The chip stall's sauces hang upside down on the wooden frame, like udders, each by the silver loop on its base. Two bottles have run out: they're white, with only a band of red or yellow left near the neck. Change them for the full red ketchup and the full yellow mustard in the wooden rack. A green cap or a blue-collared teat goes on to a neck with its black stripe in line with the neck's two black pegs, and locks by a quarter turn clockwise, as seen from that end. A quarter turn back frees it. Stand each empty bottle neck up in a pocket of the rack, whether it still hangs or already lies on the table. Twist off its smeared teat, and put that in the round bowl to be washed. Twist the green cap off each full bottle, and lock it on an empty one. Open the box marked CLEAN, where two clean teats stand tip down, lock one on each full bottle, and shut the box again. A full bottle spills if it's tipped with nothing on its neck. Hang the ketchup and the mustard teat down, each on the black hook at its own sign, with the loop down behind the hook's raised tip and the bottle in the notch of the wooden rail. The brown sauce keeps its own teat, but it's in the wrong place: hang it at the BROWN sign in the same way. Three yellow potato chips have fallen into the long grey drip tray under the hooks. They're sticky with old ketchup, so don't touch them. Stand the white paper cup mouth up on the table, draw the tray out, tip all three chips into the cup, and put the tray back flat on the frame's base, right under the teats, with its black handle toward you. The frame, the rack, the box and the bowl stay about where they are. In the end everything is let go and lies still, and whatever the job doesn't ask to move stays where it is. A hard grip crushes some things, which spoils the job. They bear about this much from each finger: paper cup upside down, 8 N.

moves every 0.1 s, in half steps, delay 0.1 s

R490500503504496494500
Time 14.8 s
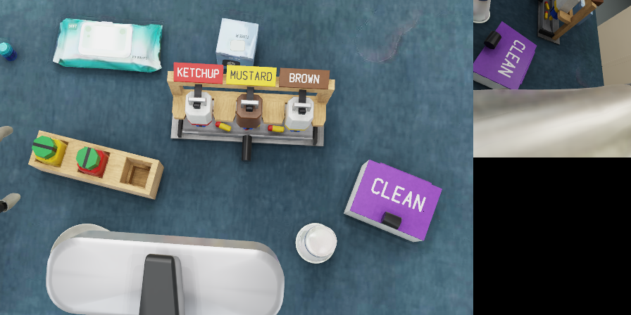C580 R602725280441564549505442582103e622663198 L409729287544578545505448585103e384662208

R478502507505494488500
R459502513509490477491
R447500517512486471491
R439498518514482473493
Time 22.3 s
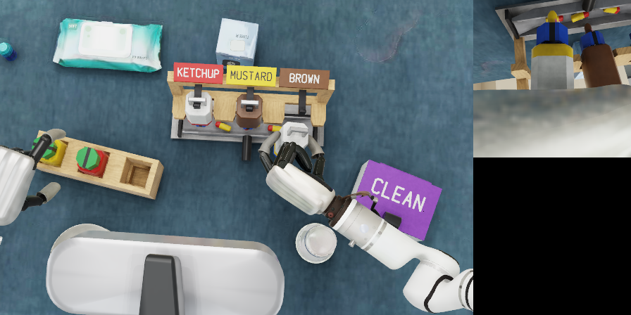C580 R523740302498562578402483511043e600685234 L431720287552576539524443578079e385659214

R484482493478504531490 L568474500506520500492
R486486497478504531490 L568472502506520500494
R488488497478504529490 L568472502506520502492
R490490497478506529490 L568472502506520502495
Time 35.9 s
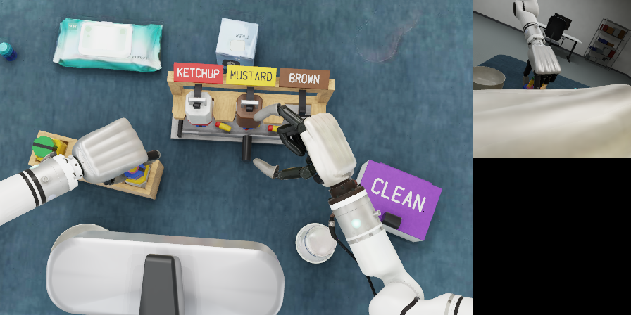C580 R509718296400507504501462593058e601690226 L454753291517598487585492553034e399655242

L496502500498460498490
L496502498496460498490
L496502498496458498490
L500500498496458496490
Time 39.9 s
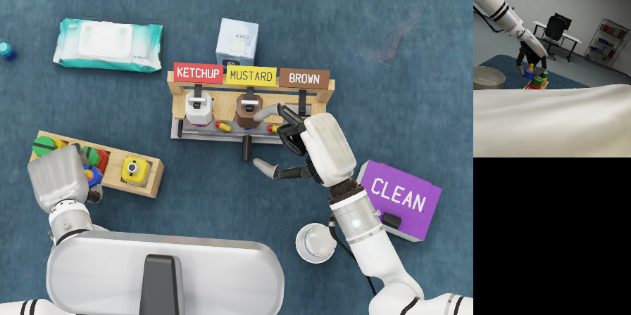C580 R509718296400507504501462593058e601690226 L435748286528595514455500589034e401692226

L457510487496496494490
L457508489498496494490
L445510485499496490490
L425514479496494492490
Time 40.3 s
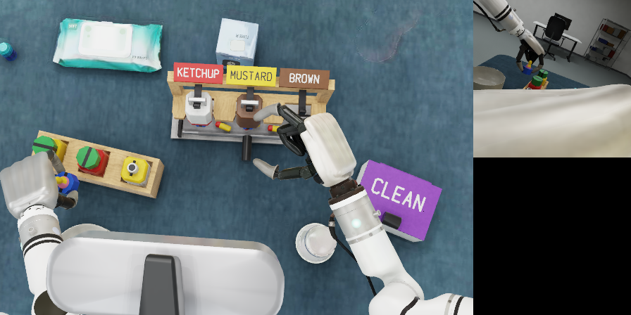C580 R509718296400507504501462593058e601690226 L424750283533594513453505588034e392684216

L455510487496498496490
L455508489498496494490
L443512488497494490490
L423514479496492492490
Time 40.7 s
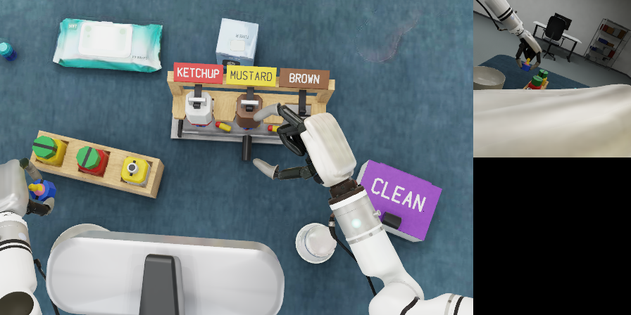C580 R509718296400507504501462593059e601690226 L413753280538592512450509586034e387675207

L457508489498498494490
L457510489496496494490
L445512487495494490490
L423514479493490490490
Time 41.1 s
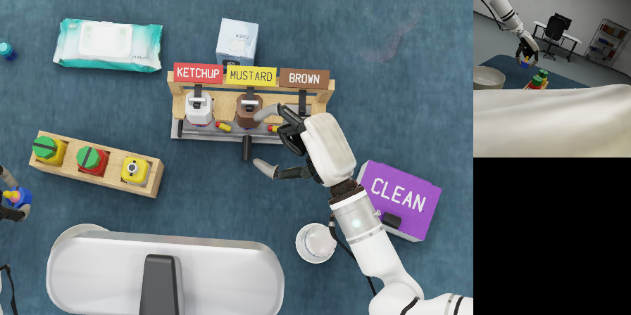C580 R509718296400507504501462593059e601690226 L402755277543590511448515584034e384666201

L457508487496494492490e496468492
L459508489494492492490e497466508
L447516487487490489490
L435514486485488491490
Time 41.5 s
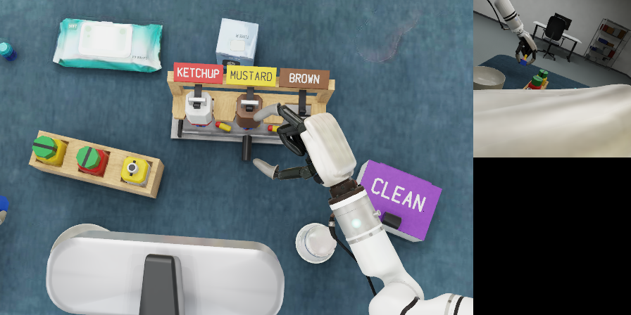C580 R509718296400507504501462593059e601690226 L391758274548587509444523580034e383658200

L466510494481484489490
L486512499475478490490
L519504511474478494490
L545500517472478498490
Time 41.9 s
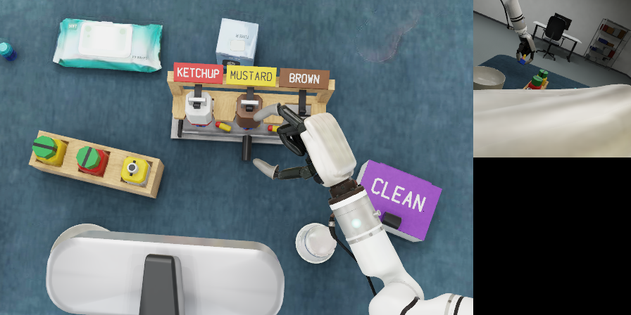C580 R509718296400507504501462593059e601690226 L384760272553585502436538566034e385650211

L565498516472478502490
L569496512474478506490
L550500505482486503490
L550500495488486507490
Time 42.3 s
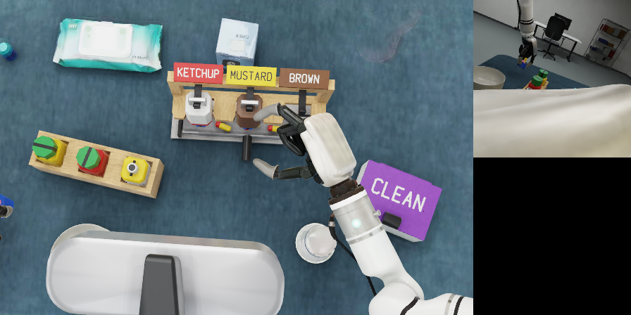C580 R509718296400507504501462593059e601690226 L396760275552585494427548548034e392648231

L559498484487478513490
L563500484489486509490
L553498477495486512490
L554498463497480518490
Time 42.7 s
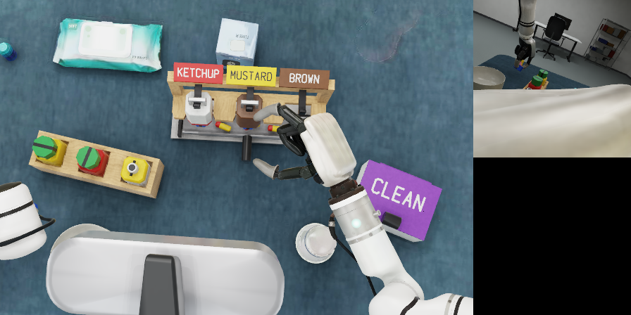C580 R509718296400507504501462593059e601690226 L406759272546589496417545534034e399652242

L552500465495486516490
L544498461499488518490
L545496453505484522490
L539500455501492518490
